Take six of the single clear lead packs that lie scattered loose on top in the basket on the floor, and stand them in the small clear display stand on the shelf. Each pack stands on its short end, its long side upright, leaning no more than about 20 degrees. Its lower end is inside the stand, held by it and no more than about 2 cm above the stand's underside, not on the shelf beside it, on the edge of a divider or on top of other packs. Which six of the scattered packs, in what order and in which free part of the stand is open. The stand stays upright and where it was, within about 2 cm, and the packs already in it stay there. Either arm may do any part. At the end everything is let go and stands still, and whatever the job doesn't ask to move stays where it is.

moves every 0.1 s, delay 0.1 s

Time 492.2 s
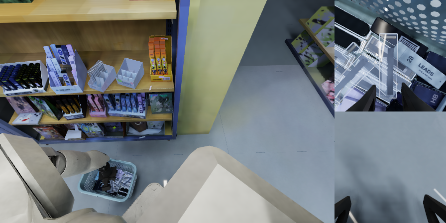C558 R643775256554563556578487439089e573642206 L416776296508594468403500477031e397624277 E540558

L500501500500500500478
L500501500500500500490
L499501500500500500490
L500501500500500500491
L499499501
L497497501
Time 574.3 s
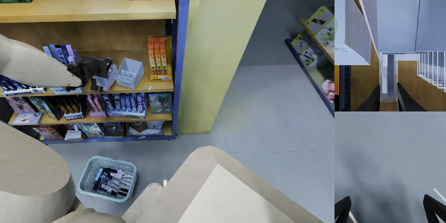C558 R643775256554563556578487439089e573642206 L440619392530543585406501533019e373509303 E540558

L499502499
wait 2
L500504500
L501506499
L501508499
L500508499
L500508499
L500507500
L500508500
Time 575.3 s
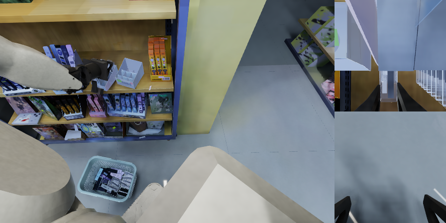C558 R643775256554563556578487439089e573642206 L440622391530543585406501533019e373511304 E540558

L500508500
L499509499
L499508500
L500507500
L500506500
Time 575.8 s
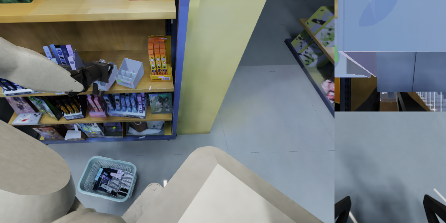C558 R643775256554563556578487439089e573642206 L440625391530544585406501533019e373513305 E540558

L500504500
L500502500e497506497
Le497505497
L502499502
hold
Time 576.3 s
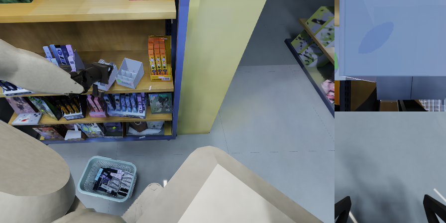C558 R643775256554563556578487439089e573642206 L440626391530543585406501533019e373514305 E540558

L499503499
L499503499
L500502500
L500502500
hold
hold
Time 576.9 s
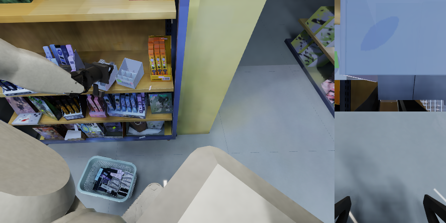C558 R643775256554563556578487439089e573642206 L440626391530543585406501533019e373515305 E540558

hold
L500501500500499500514
L500501500500499500505
hold
hold
hold
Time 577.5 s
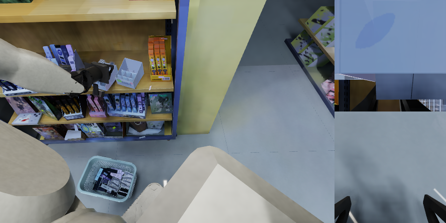C558 R643775256554563556578487439089e573642206 L440626391530543585405501533024e373514305 E540558

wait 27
L498498497
L496494494
L491483477
L485472464500501501500
L482479461
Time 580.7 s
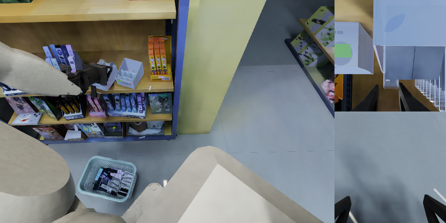C558 R643775256554563556578487439089e573642206 L439624387530544585405502532024e372511303 E540558

L481490466501502501500
L483500466e497488480
L491502478e494497483
L493500483500501500500
L492501478
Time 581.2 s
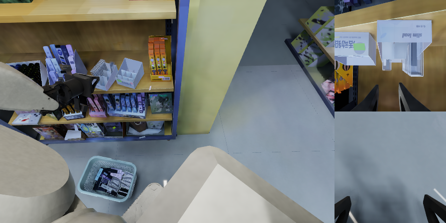C558 R643775256554563556578487439089e573642206 L431620369531545584406501535024e372500292 E540558

L484509466498501501500
L486520470494499502500
L489526477493497503500
L492530479493497503500e499512509
L495535477490496502500
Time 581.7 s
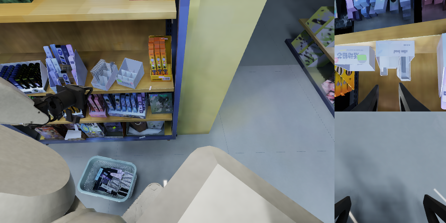C558 R643775256554563556578487439089e573642206 L425624358529549582406500533024e372498291 E540558

L497535480490493503500
L498532483491493503500
L500535481489493502500
L499536481488491502500e505519524
L499529485491492501500e506516522
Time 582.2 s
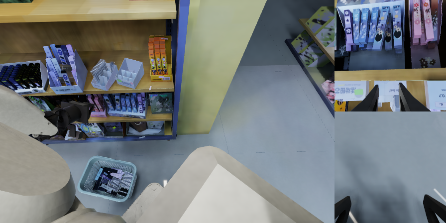C558 R643775256554563556578487439089e573642206 L422642348515565574402500520024e371507297 E540558

L499531482490492501500
L496535479488490502500
L500528485491493501500
L500528487491493500500e504519516
L498532485489491500500e505521517
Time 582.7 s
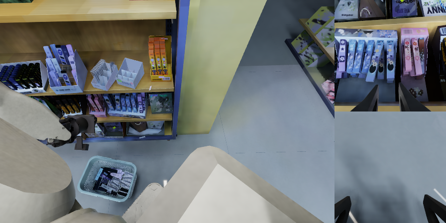C558 R643775256554563556578487439089e573642206 L422656339503577563400501504024e372516305 E540558

L496530484490492500500
L497531481490492499500
L499532484490491499500
L498527488492493500500
L502528487491493498500
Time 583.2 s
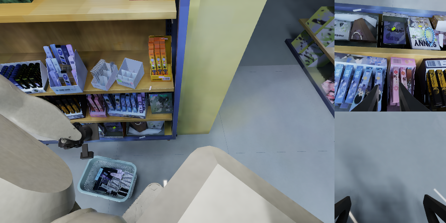C558 R643775256554563556578487439089e573642206 L420668332495587550401500488024e373524310 E540558

L499532484490491498500e505522512
L497527489492492498500e505519511
L497531484490492498500
L494536478488490498500
L498529485492493498500
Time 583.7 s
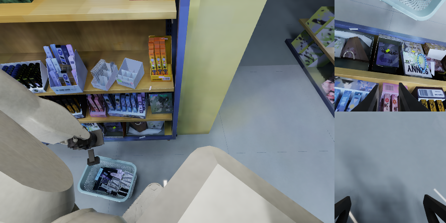C558 R643775256554563556578487439089e573642206 L420683325492594532404501472024e375534314 E540558

L500528487492493497500
L499531485490491496500
L497527488492492497500
L500528487493492496500
L501531485491491495500
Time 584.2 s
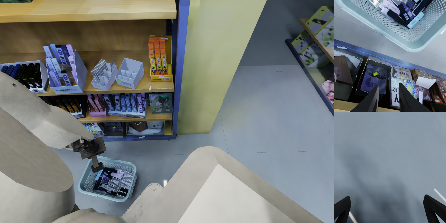C558 R643775256554563556578487439089e573642206 L419696317493599516409500458024e376545316 E540558

L498528488493493496500
L499528488493492495500
L498531484491490495500
L495527487493493497500
L498528485493493495500
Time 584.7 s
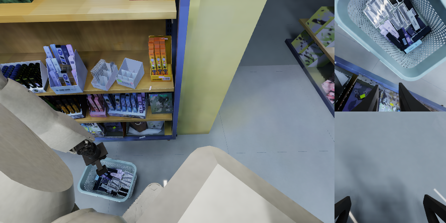C558 R643775256554563556578487439089e573642206 L419708312500600502417501444024e377553317 E540558

L499532483491490493500
L495528486493492496500
L496529483493493495500
L499532482492491492500
L494528485494492495500
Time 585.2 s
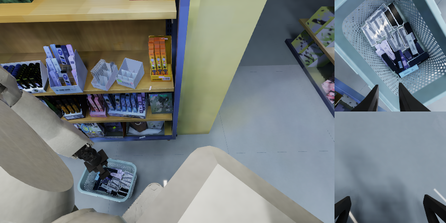C558 R643775256554563556578487439089e573642206 L420723304513598488427502431024e380565317 E540558

L496529484494493496500e501528490
L499533485494492494500e501532487
L494539485494490494500e503538485
L489546481494490495500e506543484
L492545477494493497500
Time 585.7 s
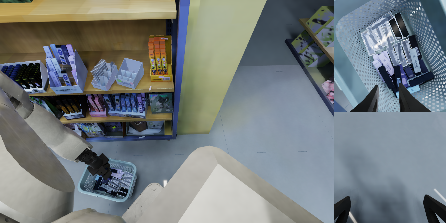C558 R643775256554563556578487439089e573642206 L419737301525595483438503422024e382577314 E540558

L499538487496495497500
L502525498499497498500
L501521501500497499500
L499519501
L497520503501498500500
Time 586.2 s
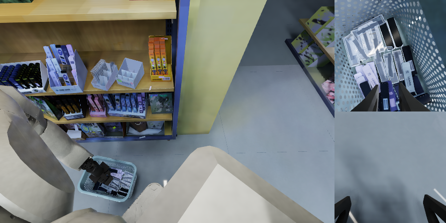C558 R643775256554563556578487439089e573642206 L419751296530593480444500417024e386592309 E540558

L500517499500498499500
L501514497
L499511499500498500500
L498510500
L498509500
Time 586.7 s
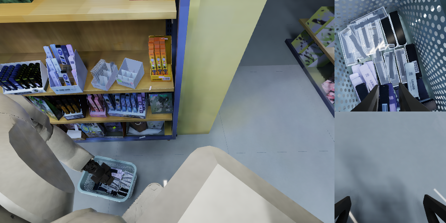C558 R643775256554563556578487439089e573642206 L419757296531593481446501416024e388598306 E540558

L499510499500499500500
L499509499
L499506499
L498503499
L498502500
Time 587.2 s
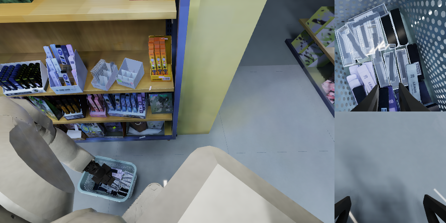C558 R643775256554563556578487439089e573642206 L419760296532593481447501415024e390601305 E540558

L497502501
L498502500
L498502500
L499502500
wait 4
L500504499500500499507
L500507499499500499507
L500509498
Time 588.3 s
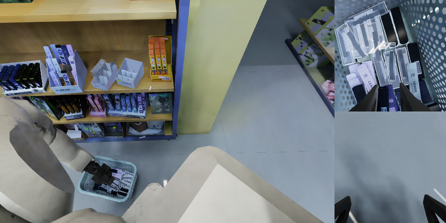C558 R643775256554563556578487439089e573642206 L418761297532593481448501415028e390602304 E540558

L502509498
L502506498
L501507499
L500508500
L500509500
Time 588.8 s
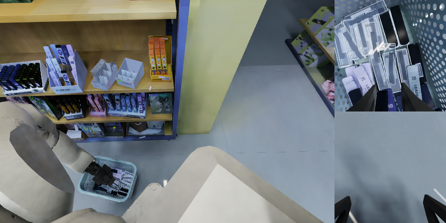C558 R643775256554563556578487439089e573642206 L418764296533593481448501415030e391605303 E540558

L502509499
L501509499
L501509500
L501507500
L501507500
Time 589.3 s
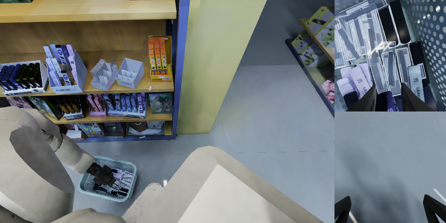C558 R643775256554563556578487439089e573642206 L418768296533593481448501415030e394609301 E540558

L501507500
L501509500
L502509499
L502509499
L502509500
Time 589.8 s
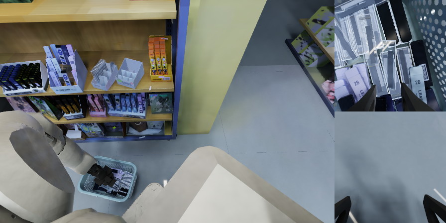C558 R643775256554563556578487439089e573642206 L418771296533593481448501415030e396612299 E540558

L501509500
L501508500
L501508500
L501508500
L501505500
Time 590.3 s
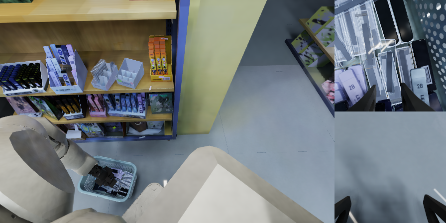C558 R643775256554563556578487439089e573642206 L418774296532593481448501415030e398615298 E540558

L502503500
hold
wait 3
L502503502
L504504504
L503505503
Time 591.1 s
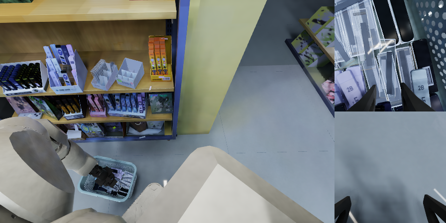C558 R643775256554563556578487439089e573642206 L418775296532593480447500415030e399616297 E540558

L503505501
L501505500
L500505499
L500505500
L500505500
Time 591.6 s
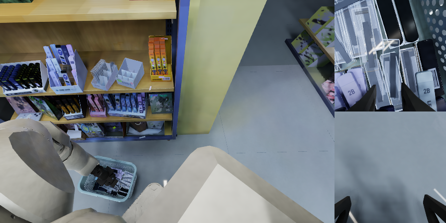C558 R643775256554563556578487439089e573642206 L419777296533593481448501415030e400618296 E540558

L501504500
L501502499
L501501500
hold
hold
L500502500500500500479
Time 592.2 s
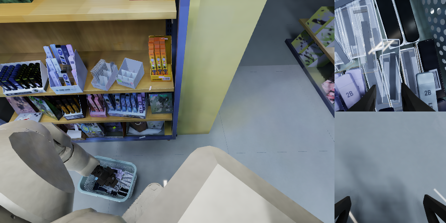C558 R643775256554563556578487439089e573642206 L419778296532593480448500415030e401619295 E540558

L500502500500500500479
L500501500500500500490
L500501500500500500490
L499501500500500500490
L499500500
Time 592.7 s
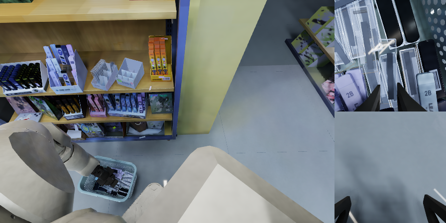C558 R643775256554563556578487439089e573642206 L419778296533592480448500415020e401619296 E540558

L497498500
L497493499
L495489499
L492480500
L492472501
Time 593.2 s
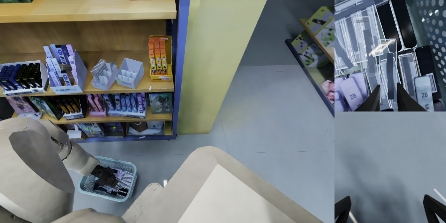C558 R643775256554563556578487439089e573642206 L420774295534592480448500415020e398615298 E540558

L492462501
L491470502
L492466502
L494476501
L500487496
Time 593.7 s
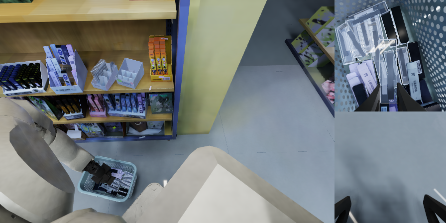C558 R643775256554563556578487439089e573642206 L419759296533592481448501415020e389601305 E540558

L494499501
L498501498
L499501497
L499501498
L499502499
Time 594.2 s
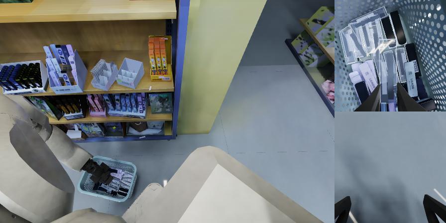C558 R643775256554563556578487439089e573642206 L418756297533592480448501415019e388598306 E540558

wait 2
L499482500501503501490
L499478500501504501490
L498464503501506502490
L493474508502505503490
L499465511503507503490
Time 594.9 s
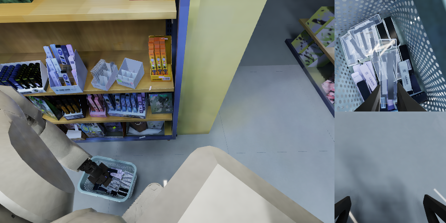C558 R643775256554563556578487439089e573642206 L418747294530593479442500418019e384589309 E540558

L498477511504506504490
L504465509504508504490
L498458519507511508490
L502449523509513509490
L498451532512513509490
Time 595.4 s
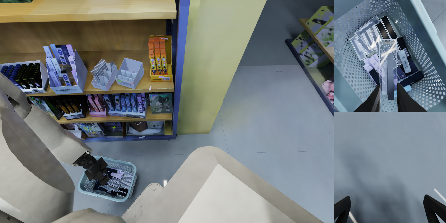C558 R643775256554563556578487439089e573642206 L418730298517597483430500429019e380573314 E540558

L500453530511513509490
L502453527511513508490
L504453527512513507490
L502453526512513507490
L500453526513513507490
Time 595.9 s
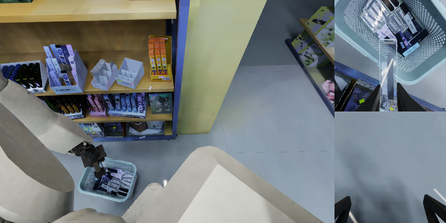C558 R643775256554563556578487439089e573642206 L418709309502600499415501447019e377554317 E540558

L501453526513513506490
L501454525513513505490
L501454526513513505490
L500453525513513505490e506459502
L500453524514513504490e509457502
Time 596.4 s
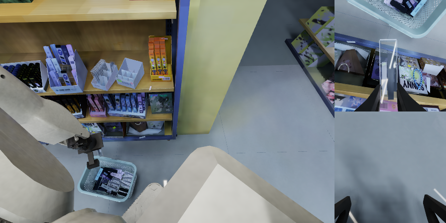C558 R643775256554563556578487439089e573642206 L420684323494597525404502471019e377533316 E540558

L496451521514515504490e510454501
L493451517513514504490
L495453522513513503490
L499453523514513502490
L499453523514513501490
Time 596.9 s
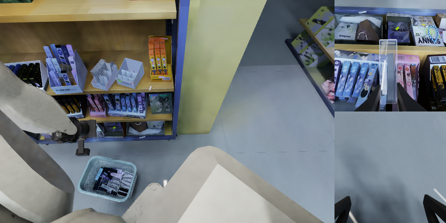C558 R643775256554563556578487439089e573642206 L421663333499588547400502494019e381514316 E540558

L499454523514513500490
L498453523514513500490
L498453523514512499490
L499452524514512498490e502466472
L502452529514511498490e496471465
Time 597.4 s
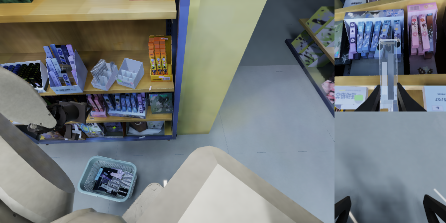C558 R643775256554563556578487439089e573642206 L422638345516572567402502521019e387493310 E540558

L509447537516511496490e493474460
L513446542516510495490
L510449543515506496490
L504472526508502498490e492495477
L501490510503501500490e492502486
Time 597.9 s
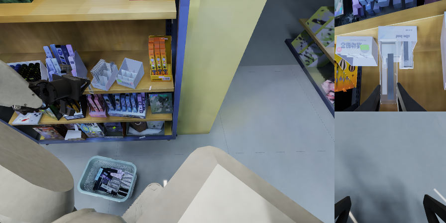C558 R643775256554563556578487439089e573642206 L426615361532554578407502537019e385481296 E540558

hold
hold
hold
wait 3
L505500511
L509499522500499500490
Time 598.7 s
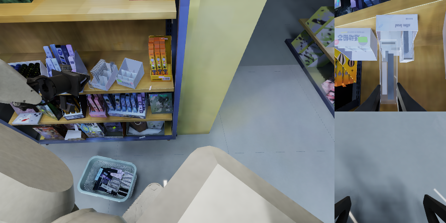C558 R643775256554563556578487439089e573642206 L427613363533553578407501538019e383482293 E540558

L512498528e489515498
L511498528500498499490e487517497
L512497529
L513497530
L509501528501498500490
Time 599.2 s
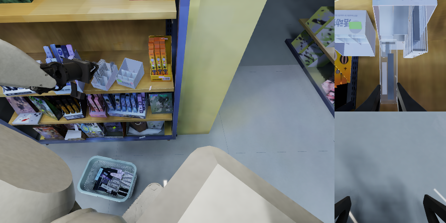C558 R643775256554563556578487439089e573642206 L433611376532553579407502536019e380487294 E540558

L508501527
L506502516
L504501515
L504501516499499501490
L505499518
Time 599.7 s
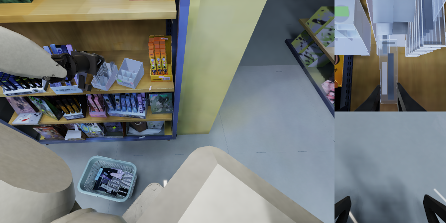C558 R643775256554563556578487439089e573642206 L436611386530553579406501534019e379492298 E540558

L505501511
L502507505
L501509503
L502510502
L502509502500499500490
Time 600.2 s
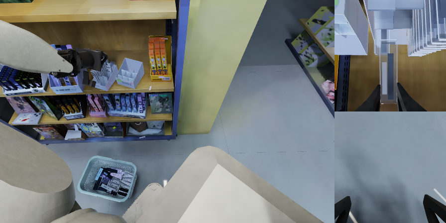C558 R643775256554563556578487439089e573642206 L438612391529553580406501534019e379495300 E540558

L502509502
L503508502
L502507501
L500504501
hold
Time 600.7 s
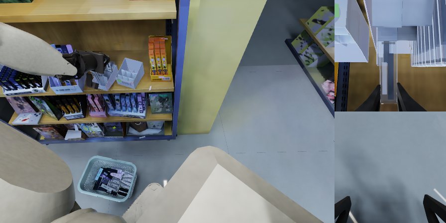C558 R643775256554563556578487439089e573642206 L439616391528554579406501533019e378498303 E540558

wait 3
L501503500
L502506499
L502507499
L502509498
L502509498
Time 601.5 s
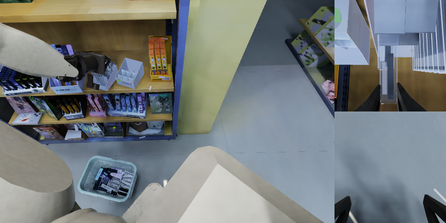C558 R643775256554563556578487439089e573642206 L439617391529553580406501533019e378499304 E540558

L501509498
L500508498
L499505499
L499503500
L499503500
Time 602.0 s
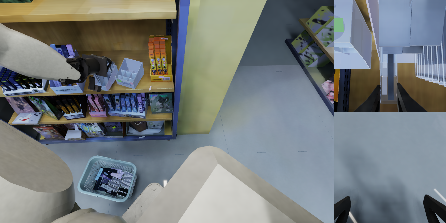C558 R643775256554563556578487439089e573642206 L440620391529553580406501533019e378501305 E540558

L499503499
L499502499
L500502500
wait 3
L500504499
L500507498
L500508498
L499508498
L499507499
L499507500
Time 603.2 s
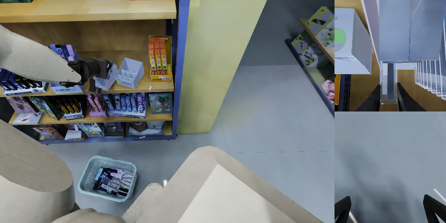C558 R643775256554563556578487439089e573642206 L440622390529553580406501533019e378503306 E540558

L499508499
L499509499
L499509499
L499508499
L499506499
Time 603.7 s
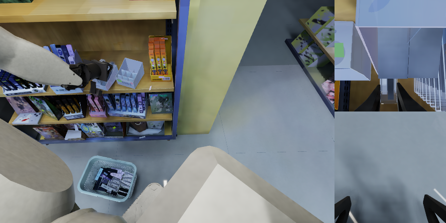C558 R643775256554563556578487439089e573642206 L440625390529553580406501533019e378505307 E540558

L499506500
L500504500
L500503500
hold
hold
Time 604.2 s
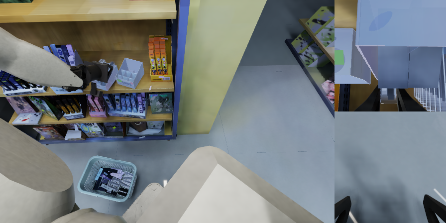C558 R643775256554563556578487439089e573642206 L439627390529553580406501533019e378506308 E540558

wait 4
L499501500501500501514
L499501500501500501505
L500502499
hold
hold
